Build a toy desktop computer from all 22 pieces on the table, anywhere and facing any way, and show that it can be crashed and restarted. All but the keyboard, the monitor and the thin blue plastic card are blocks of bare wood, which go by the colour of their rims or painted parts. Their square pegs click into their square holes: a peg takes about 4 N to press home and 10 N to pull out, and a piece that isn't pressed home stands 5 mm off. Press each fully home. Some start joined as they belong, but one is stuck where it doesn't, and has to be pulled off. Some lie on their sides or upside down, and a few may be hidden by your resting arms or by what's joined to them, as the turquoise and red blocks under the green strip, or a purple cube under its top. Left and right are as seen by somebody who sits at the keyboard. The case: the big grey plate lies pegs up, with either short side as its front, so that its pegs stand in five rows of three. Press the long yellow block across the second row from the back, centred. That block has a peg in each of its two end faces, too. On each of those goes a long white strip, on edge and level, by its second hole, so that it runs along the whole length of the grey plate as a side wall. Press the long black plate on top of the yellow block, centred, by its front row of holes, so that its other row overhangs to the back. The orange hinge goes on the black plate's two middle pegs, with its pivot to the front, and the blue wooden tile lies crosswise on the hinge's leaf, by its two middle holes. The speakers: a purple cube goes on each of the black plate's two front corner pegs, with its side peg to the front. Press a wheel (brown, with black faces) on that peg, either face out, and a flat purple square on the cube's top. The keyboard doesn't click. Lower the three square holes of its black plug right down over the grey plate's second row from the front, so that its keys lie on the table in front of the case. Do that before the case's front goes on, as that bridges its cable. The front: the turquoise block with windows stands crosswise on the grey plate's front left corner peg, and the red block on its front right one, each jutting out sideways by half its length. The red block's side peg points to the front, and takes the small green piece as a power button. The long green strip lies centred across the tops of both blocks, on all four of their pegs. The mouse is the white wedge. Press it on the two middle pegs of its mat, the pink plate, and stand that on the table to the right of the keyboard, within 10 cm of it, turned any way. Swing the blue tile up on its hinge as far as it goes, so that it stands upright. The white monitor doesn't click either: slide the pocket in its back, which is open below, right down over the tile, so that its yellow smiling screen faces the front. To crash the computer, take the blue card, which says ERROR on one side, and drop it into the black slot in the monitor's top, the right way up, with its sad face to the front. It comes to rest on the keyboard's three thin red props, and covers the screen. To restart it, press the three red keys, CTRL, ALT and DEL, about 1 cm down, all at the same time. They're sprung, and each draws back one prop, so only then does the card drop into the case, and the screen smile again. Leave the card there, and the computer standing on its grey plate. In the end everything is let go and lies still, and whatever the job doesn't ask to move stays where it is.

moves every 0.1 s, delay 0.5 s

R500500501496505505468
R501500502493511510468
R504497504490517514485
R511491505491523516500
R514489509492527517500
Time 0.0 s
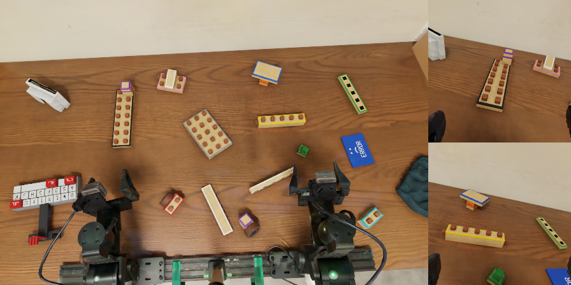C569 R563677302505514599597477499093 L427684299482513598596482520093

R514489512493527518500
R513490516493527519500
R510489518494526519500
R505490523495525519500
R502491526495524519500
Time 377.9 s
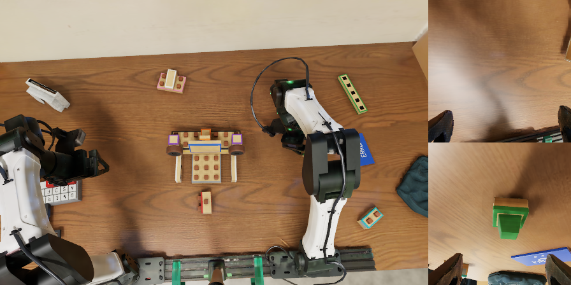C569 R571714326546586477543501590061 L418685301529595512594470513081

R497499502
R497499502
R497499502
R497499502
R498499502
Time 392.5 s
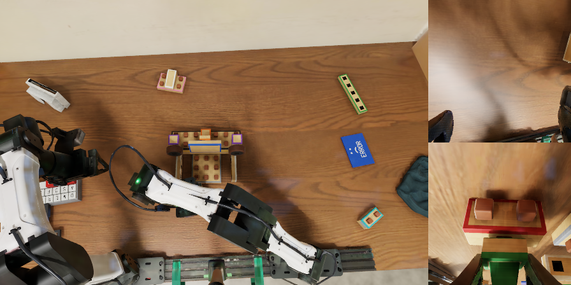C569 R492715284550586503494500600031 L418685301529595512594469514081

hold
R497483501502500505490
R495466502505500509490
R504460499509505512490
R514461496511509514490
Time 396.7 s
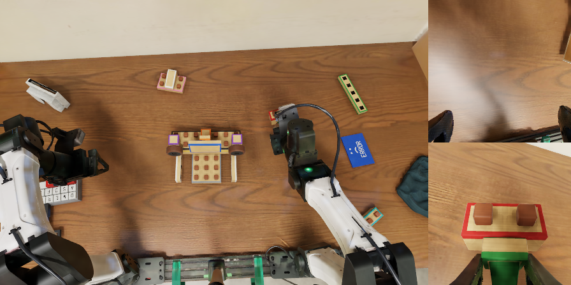C569 R550694339500558582597480514031 L418685301529595512594469514081

R502537496499509505490
R503532494497507503490
R505528493497506502490
R505523493497505501490
R505522493497504501490
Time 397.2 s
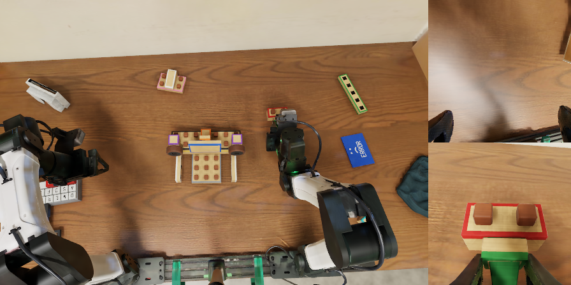C569 R550709346502548588600494501031 L418685301529595512594469514081

R504520493497503501490
R504520493497503501490
R504520493497503500490
R503519493497503500490
R503516493497503500490
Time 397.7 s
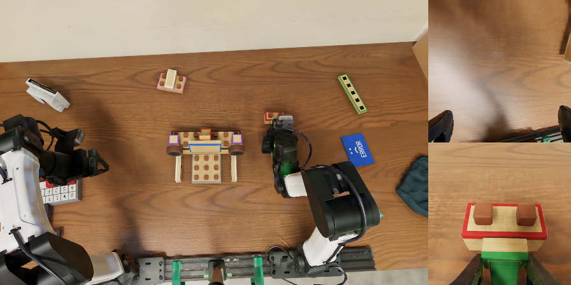C569 R549717346504547588600498496031 L418685301529595512594469514081

R504513493497503500490
R505510494498503500490
R505510494498503501490
R505510494498503500490
R505510493497503500490
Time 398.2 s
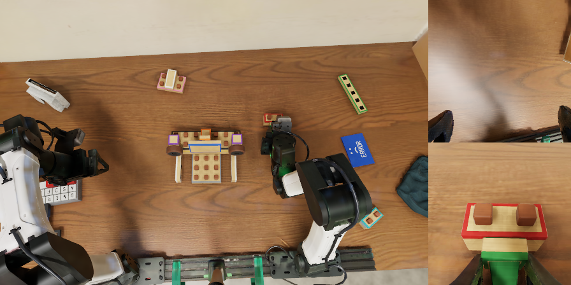C569 R549721347504547588600499496031 L418685301529595512594469514081

R505510493497503500490
R505510493497503500490
R505510493497503500490
R505510493498503500490
R505510493498503500490
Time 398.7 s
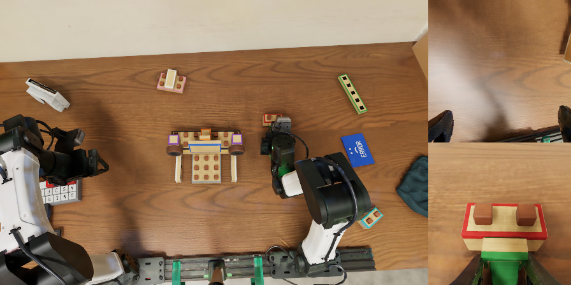C569 R549721347504547588600499496031 L418685301529595512594469514081

R504509494498502500490
R503507495
R503506496
R503506496
R503506496
R503506496
R503506496
R503506496
R502504497
R502502499
R501502499
R501502499
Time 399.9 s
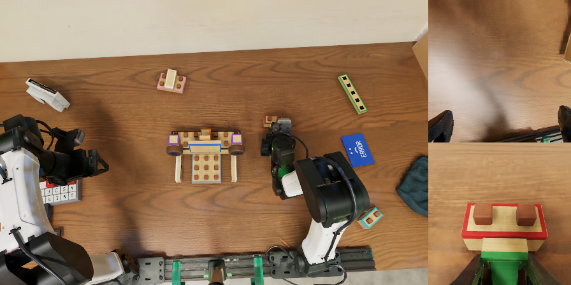C569 R549723346505548588600499495031 L418685301529595512594469514081

R501502499
R501502499
R501502499499501500522
R501502499499501500522
R501502499499501500519
R500502499
R500502499
R499502499
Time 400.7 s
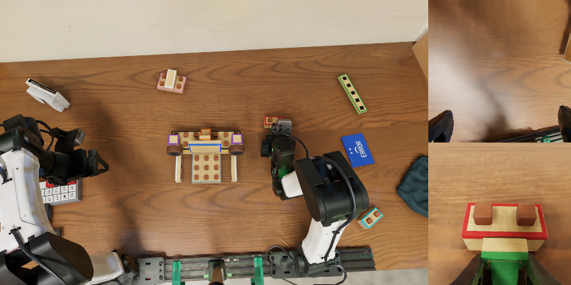C569 R549723345506548587600499494032 L418685301529595512594469514081

R499487502501499500500 L499499500499494500511
R498472505503499501500 L498499500497488501511
R497460509506499501500 L498499500497485501506
R497452505505498503500 L494497499496481502500
R497456497500497503500 L491496499495478503500
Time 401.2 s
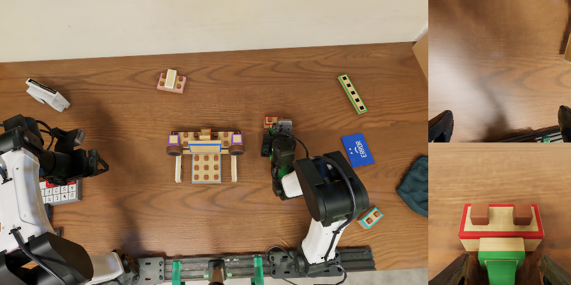C569 R550723345507548587600499493052 L418685301529595512594469514081

R496455494498495505500 L484494499495475504500
R494453494498494506500 L478493499496473505500
R494453494498493507507 L472492499496472505500
R494451495498493508507 L469494499496472505500
R494450494497493508500 L466497499495472505500
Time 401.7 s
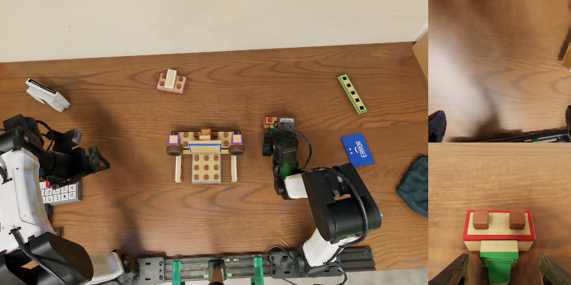C569 R550718343507552585600498493052 L418685301528595511591469528092

R492449494497493508500 L464501499494472504500
R491448492497493508500 L461506498494473504500
R491448489497493508500 L459509498494473504500
R491449486496492509500 L459512498494473505500
R491450483495492509500 L459514498494473505500
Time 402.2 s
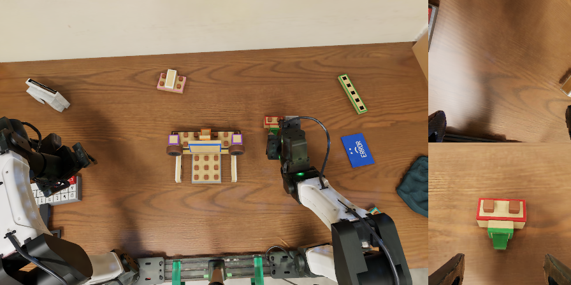C569 R550707335500565576600501499058 L409683299521597513578475558092

R489454480493491509500 L461518498493473505500
R488457477492489510500 L462520497493473505500
R488463477491489510500 L466523497493473504500
R487468477491488510500 L468525496493473504500
R487475480490488510500 L474527496493472504500
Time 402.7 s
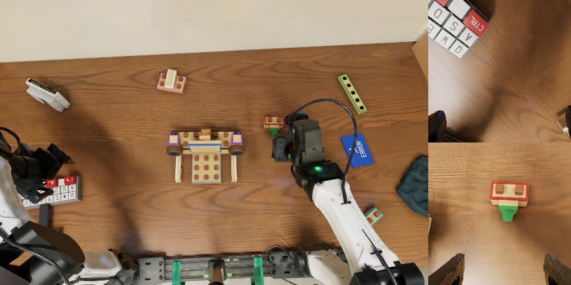C569 R550694326493578563600507503058 L395687298514598512555482582092

R488481482490488510500 L479530494492472503500
R490487492494491508500 L488523492493479502500
R491493493492491509500 L493525490492479501500
R492497492490491509500 L494524491493478502500
R493497495492492508500 L496522492493481501500
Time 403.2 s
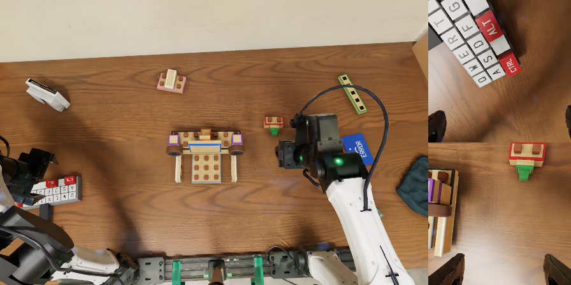C569 R548685313481589541598517508058 L381696298506599509526489596092

R493494499495492507500 L498521492493486500500
R494491501497494507500 L499519493495491500500
R495492502498495507500 L500519493495493500500
R495492502498495506500 L502518493495495500500
R496492502498495506500 L501518494495495501500
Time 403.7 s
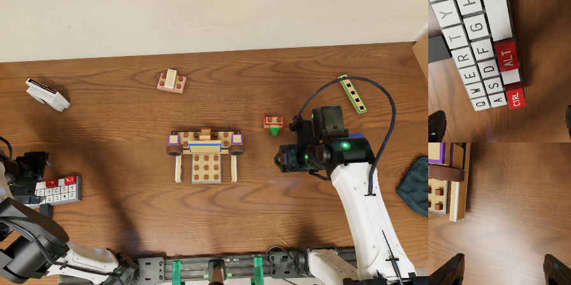C569 R546685306472594521596526511058 L376703297501600506500494600092

R496492502498496506500 L502518494496496501500
R496493502498496506500 L502518494496496500500
R496492502500497505500 L503515493495497500500
R496491503502497504500 L503511494496498500500
R497490503502498504500 L503509494496498500500
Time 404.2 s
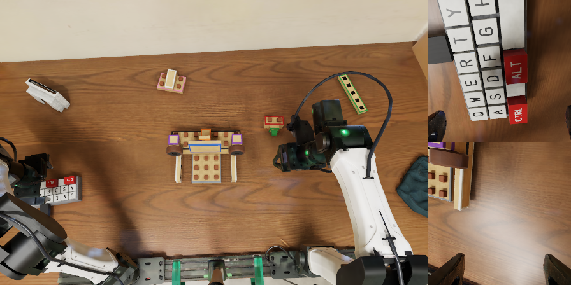C569 R546686305468594510594531513058 L375707297501600503490497599092

R497490503502498504500 L502508495496499500500
R497491503503498504500 L502508495496499500500
R497491503503499504500 L502508495496499500500
R497491502502499504500 L502508495497499500500
R497491501502499504500 L502507495497499500500
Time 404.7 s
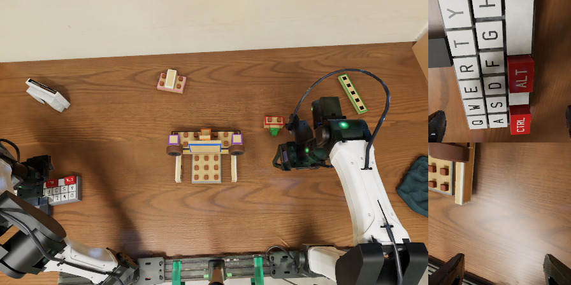C569 R546687305466594505593533514058 L375710297500600503487497599092

R497491502502499504500 L503507495497499500500
R497491502503499504500 L503508496497500500500
R497491502503499504500 L503508495496500500500
R497491502502499504500 L503508495496500500500
R497491501502499504500 L502507495497499500500
R497491502502499504500 L502507495497499500500
R497491502503499504500 L503507495497499500500
R497491502503499503500 L503507496497500500500
R497491502502499503500 L503508496497500500500
R497491501502499503500 L503507495497500500500
R497491502502499503500 L502507495496499500500
R497491502502499503500 L503507496497499500500
R497491502503499503500 L502507496497499500500
R497491502503499503500 L502507495497500500500
R497491502502499504500 L503507496497500500500
R497491501502499504500 L503507496497500500500
R497491502502499503500 L503507495497499500500
R497491502503499503500 L502507495496499500500
R497491502503499503500 L502516495496499500500
R497491502502499503500 L502525494496499500500
R497491501502499503500 L503524493496499500500
R498491502502499503500 L505524491495499499500
R497491502503499503500 L503522493496499500500
R497491502503499503500 L503523493495499500500
R497491502502499503500 L504519491495499500500
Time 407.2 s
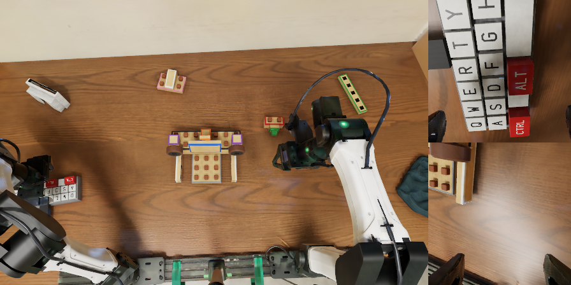C569 R545687305465594504593534514058 L375711297500600503487497599092

R497491501502499503500 L503517492495499500500
R497491502502499503500 L502515493496499500500
R498491502503499503500 L503517493496499500500
R498491502503499503500 L504517492496499500500
R497491502502499503500 L503517492496498500500
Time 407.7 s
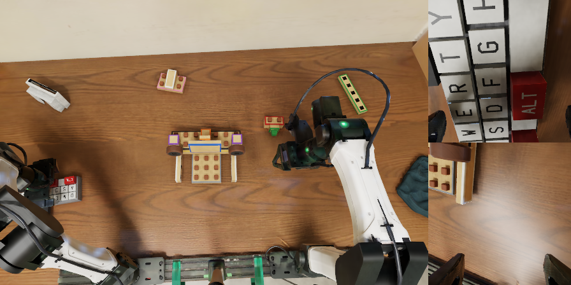C569 R545687305465594504593534514058 L375718296500600502487498599092

R497491501502499503500 L503516492496498500500
R497491502502499503500 L503514492496499500500
R497491502503499503500 L503511492496499500500
R497491502503499503500 L503509492496499500500
R498491502502499503500 L503508493496499500500
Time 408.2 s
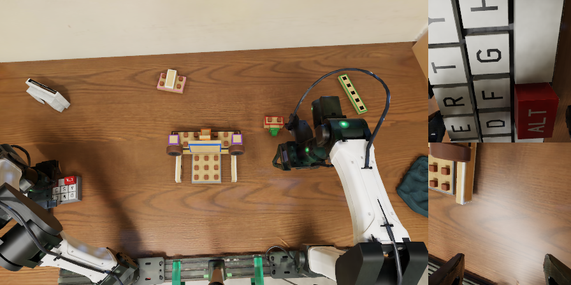C569 R545687305465594504593534514058 L375722296500600502487498599092

R497491501502499503500 L503508493496499500500
R497491502503499503500 L503508492496499500500
R498491502503499503500 L503508493496499500500
R497491501502499503500 L503508493496499500500
R497491501502499503500 L503508493496499500500
R498491502502499503500 L503508493496499500500
R498491502502499503500 L503508493496499500500
R497491502503499503500 L502507494497499500500
R497491502503499503500 L501504496
R497491502502499503500 L500502498
R497491501502499503500
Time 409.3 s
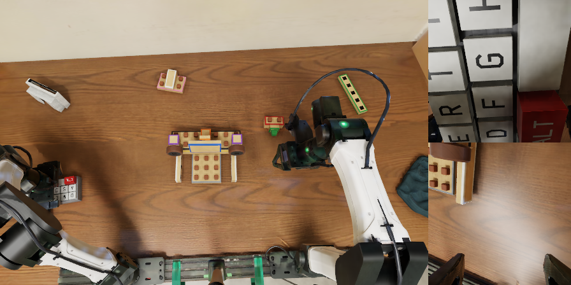C569 R545687305465594504593534514058 L375723296500600502486498599092

R498491502502499503500
R497491502503499503500
R497491502503499503500
R497491502502499503500
R497491501502499503500
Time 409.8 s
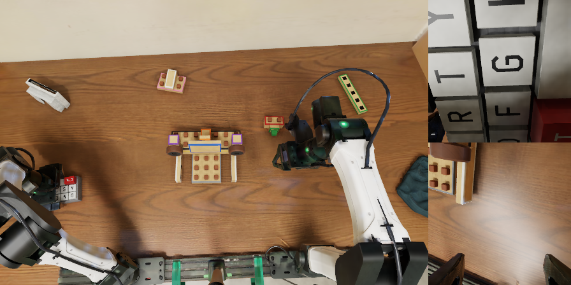C569 R545687305465594504593534514058 L376725294500600499485501599092

R498491502502499503500
R498491502503499503500
R497491502503499503500
R497491502502499503500
R497491501502499503500
R497491502502499503500 L500500500500500500460
R497491502503499503500 L500500500500500500460
R497491502503499503500 L501500499499500500460
R497491502502499503500 L501500500499500500460
R497491501502499503500 L500500499499500500460
R497491502502499503500
R497491502503499503500
R497491502503499503500
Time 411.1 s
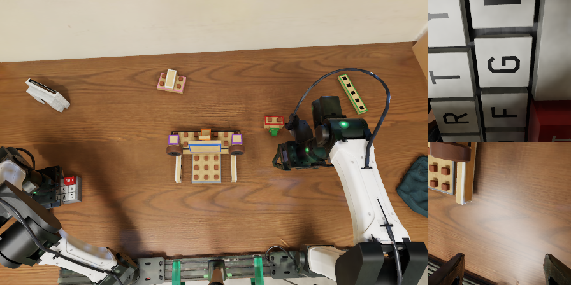C569 R545687305465594504593534514058 L376725294500600499485501599076

R497491502502499503500
R497491501502499503500
R498491502502499503500
R497491502502499503500
R497491502503499503500
R497491502503499503500
R497491502502499503500
R497491501502499503500
R497491502502499503500
R497491502503499503500
R497491502503499503500
R497491502502499503500
R497491501502499503500
R497491502502499503500
R497491502503499503500
R498491502503499503500
R497491502502499503500
R497491501502499503500
R497491502502499503500
R498491502503499503500
R497491502503499503500
R497491502502499503500
R497491501502499503500 L495477504502500503490
R497491502502499503500 L491454508504500506490
R497491502503499503500 L491446511506507507490
R497491502503499503500 L492443515509514508490
R497491502502499503500 L497448513509521507490
R497491501502499503500 L501454512507527505490
R498491502502499503500 L504459512507530505490
R498491502503499503500 L505461512507532505490
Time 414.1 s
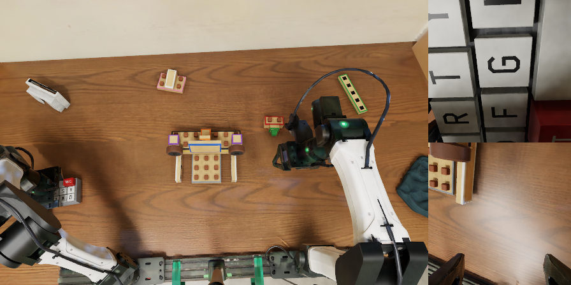C569 R545687305465594504593534514058 L376722293501600494485506599076

R497491502503499503500 L505460512508533505490
R497491502502499503500 L505460511508533505490
R497491501502499503500 L505461511508533505490
R497491502502499503500 L506461510508533504490
R497491502503499503500 L507463510508533504490
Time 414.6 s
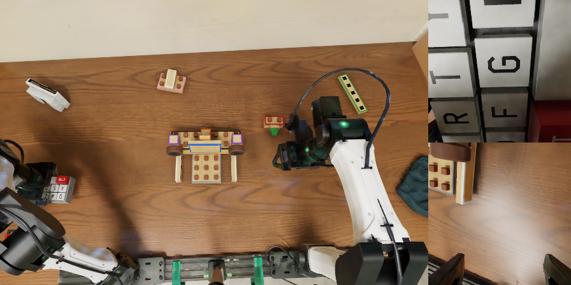C569 R545687305465594504593534514058 L376712294499600495507505600076

R497491502503499503500 L508463509509533504490
R497491502502499503500 L509464509509534504490
R497491501502499503500 L510465508509534504490
R497491502502499503500 L511466508509534504490
R497491502503499503500 L513467506509533504490
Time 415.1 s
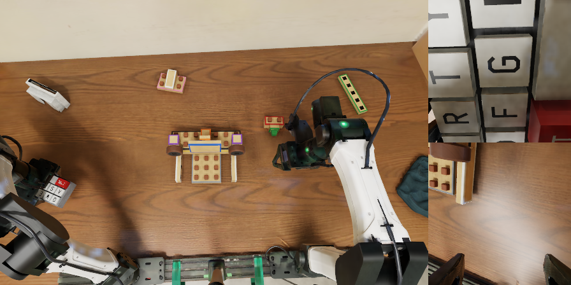C569 R545687305465594504593534514058 L378706294499600495542505591076

R497491502503499503500 L514469505509533503490
R497491502502499503500 L516471503508533503490
R497491501502499503500 L519475501507534502490
R497491502502499503500 L522477499507534501490
R497491502503499503500 L524480496506532500490
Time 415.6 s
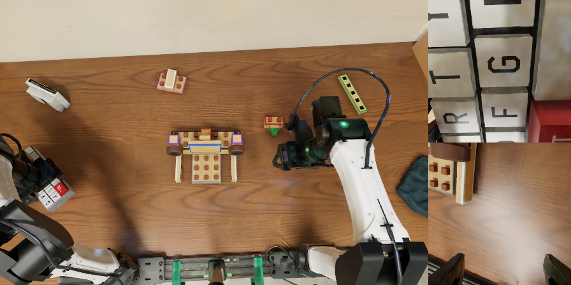C569 R545687305465594504593534514058 L381701293498600496571505570076

R497491502503499503500 L524483495506529500490
R497491502502499503500 L522485497506525500490
R497491501502499503500 L520486498507521500490
R497491502502499503500 L519487499507518499490
R497491502503499503500 L519487499506517499490
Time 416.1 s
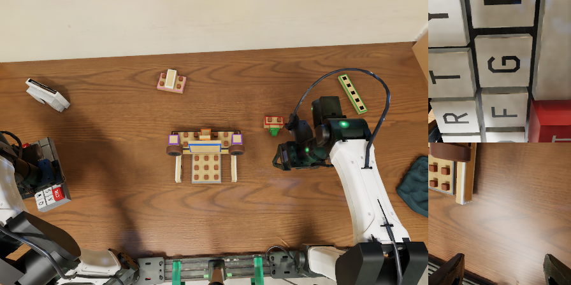C569 R545687305465594504593534514058 L385695293495600499592505540076

R497491502503499503500 L519488499507516499490
R497491502502499503500 L519488499507516499490
R497491501502499503500 L517488500507513499490
R497491502502499503500 L515489502507510499490
R497491502503499503500 L514490502507507498490
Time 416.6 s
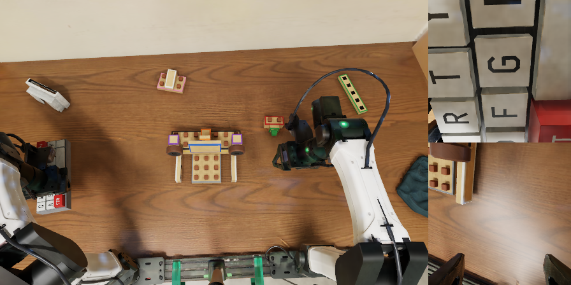C569 R545687305465594504593534514058 L389693290495600499598505517076

R497491502503499503500 L513490502507505498490
R497491502502499503500 L512490503507504498490
R497491501502499503500 L512490503507504498490
R498491502502499503500 L512490503507504498490
R497491502503499503500 L512490503507504498490
